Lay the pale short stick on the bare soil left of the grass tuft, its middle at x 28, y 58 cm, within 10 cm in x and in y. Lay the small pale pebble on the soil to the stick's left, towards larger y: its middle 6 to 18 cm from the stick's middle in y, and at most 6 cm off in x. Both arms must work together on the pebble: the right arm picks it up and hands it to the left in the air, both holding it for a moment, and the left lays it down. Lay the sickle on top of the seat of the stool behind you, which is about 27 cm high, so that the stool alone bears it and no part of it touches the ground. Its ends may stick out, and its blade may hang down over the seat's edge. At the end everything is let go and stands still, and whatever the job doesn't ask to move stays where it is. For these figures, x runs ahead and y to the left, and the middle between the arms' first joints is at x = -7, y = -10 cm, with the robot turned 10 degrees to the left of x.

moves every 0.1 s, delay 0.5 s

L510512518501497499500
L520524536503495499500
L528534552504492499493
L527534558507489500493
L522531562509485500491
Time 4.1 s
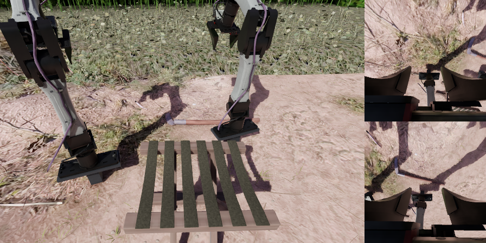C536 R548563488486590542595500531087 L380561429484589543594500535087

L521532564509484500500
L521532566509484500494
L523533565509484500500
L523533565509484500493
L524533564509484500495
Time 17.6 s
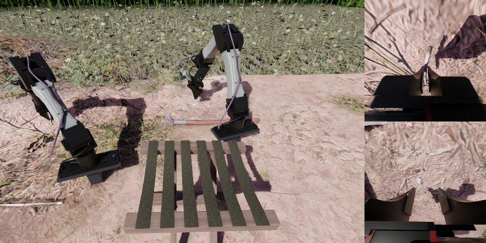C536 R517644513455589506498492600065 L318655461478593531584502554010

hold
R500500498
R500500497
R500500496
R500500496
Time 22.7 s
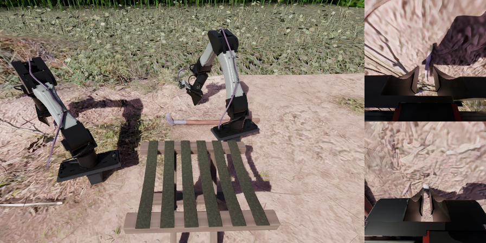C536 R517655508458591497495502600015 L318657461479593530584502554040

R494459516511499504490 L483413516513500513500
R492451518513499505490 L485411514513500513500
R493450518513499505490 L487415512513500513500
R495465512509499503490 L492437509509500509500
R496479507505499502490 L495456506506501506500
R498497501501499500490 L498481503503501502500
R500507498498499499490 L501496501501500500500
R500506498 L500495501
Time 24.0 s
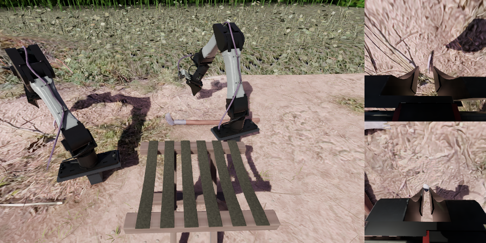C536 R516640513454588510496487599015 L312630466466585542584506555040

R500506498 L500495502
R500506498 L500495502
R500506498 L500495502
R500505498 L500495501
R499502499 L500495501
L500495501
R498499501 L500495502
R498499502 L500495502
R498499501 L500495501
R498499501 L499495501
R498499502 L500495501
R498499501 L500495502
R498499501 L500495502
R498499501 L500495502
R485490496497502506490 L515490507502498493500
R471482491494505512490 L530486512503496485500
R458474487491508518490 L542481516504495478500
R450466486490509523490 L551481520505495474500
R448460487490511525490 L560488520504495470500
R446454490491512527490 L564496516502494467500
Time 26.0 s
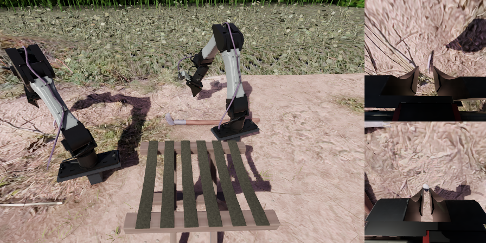C536 R516642513454589508496489599015 L313630466467585541583506555040

R445449490492512528490 L564499514501494465500
R445448488492511529490 L564499514501493465500
R446449486492511528490 L563496514501493465500
R447450487491511528490 L563493515501494465500
R446448488492511529490 L563490517502494465500
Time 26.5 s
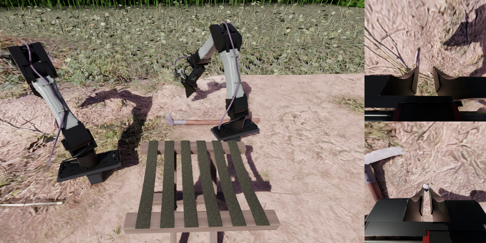C536 R502638506440580502507503600015 L326619473484587546578482561040

R446445489492511529490 L562489517502494465500
R447443490493511530490 L563489517502493465500
R447440491494510530490 L562487517502493465500
R448439492494510531490 L563487516502494465500
R448437492495510531490 L562483516503494466500
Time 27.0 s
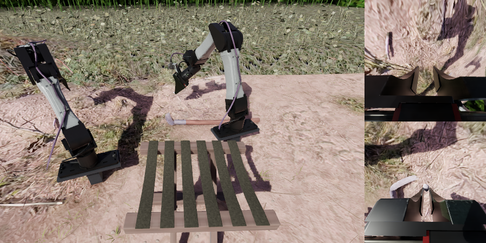C536 R485629501422563503520520596015 L345616479511587549561455565040

R449436492495511531490 L559475519505493468500
R450436492495512530490 L556466522508493470500
R452438494495513530490 L553456524510492471500
R454441495494514529490 L552452525512492472500
R456447496493514529490 L553452524512493471500
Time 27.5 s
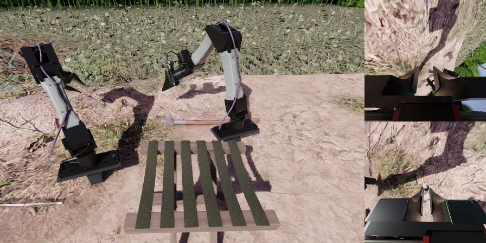C536 R467620495410542508526539588015 L366616484539578549534438571040

R458452495492514528490 L555453523512494470500
R464457498492513526490 L561451519511498471511
R469455500494513525490 L567448515511502471511
R476454505497511522490 L562446508512506477524
R481454508500510520490 L554447502512509481518
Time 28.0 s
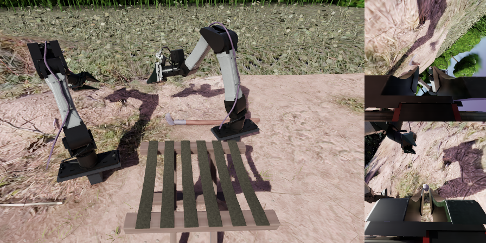C536 R448605488403517516523554581015 L387611489557560556502431573040

R486456509502508518490 L539453498511508487511
R490460508503506515490 L528460496510507490500
R493466507503504513490 L519468494508506493500
R495469506504503511490 L516473494507505495500
R495470505504502511490 L512477493507505496500
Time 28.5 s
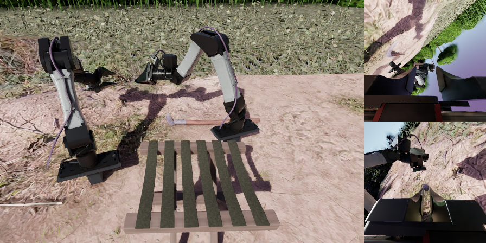C536 R437601485404505526523567571015 L411603494572539557480432571068

R496471505504502510490 L510479493506504497500
R496471504504502510490 L508480493506504498500
R496472504505502510490 L507481493506504499500
R496472504505502510490 L508481493506504499500
R496472504505501509490 L508481493506504499500
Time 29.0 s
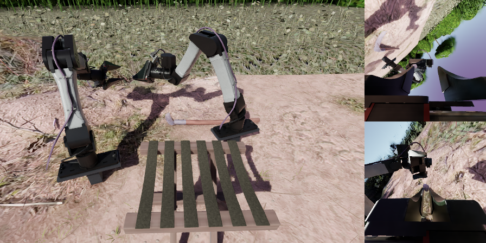C536 R435599486405500530522569569015 L417598494576531556477432569068

R496472503505501509490 L507481493506504499500
R496473503505501509490 L507481493506504499500
R496473503505501509490 L508481493506504499500
R496473503505501509490 L508481493506504499500
R496473503505501509490 L507481493506504499500
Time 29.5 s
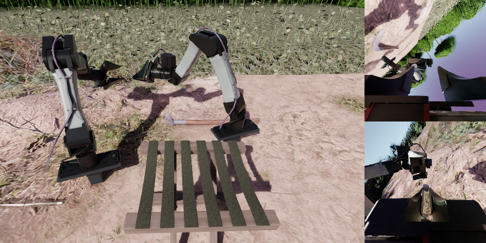C536 R435598486405500531522569569015 L417597494577531556477432569068

R496473503505501509490 L507481493506504499500
R496475503504501508490 L508481493506504499500
R497480502503501507490 L508481493506504499500
R499488501502501504490 L508481493506504499500
R500493500501500503490 L508481493506504499500
R500494500 L507481493506504499500
R500495500 L506483494506504499500
R500496500 L504489496504503499500
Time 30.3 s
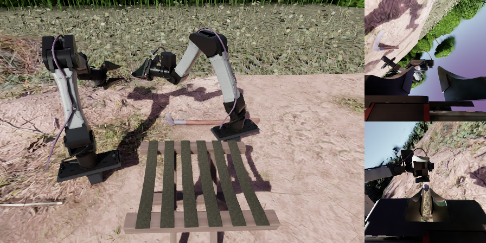C536 R434594487405494531519568571015 L417597494577531556477432569068

R500496500 L503496497502502499500
R500496500 L502498498
R500497500 L502498498
R500497500 L502498498
R500497500 L502498498
